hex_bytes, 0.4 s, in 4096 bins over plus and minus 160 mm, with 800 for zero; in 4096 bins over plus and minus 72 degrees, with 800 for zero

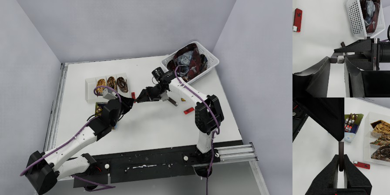R -49 812 433, -65 75 -13, -33 -13 93, 10. L -97 772 411, 26 36 90, 64 -75 12, 24. Camera 987, -1 87 48, 100 2 0

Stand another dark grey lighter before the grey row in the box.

800800800800800800B0280C8198067F08087FBDFA
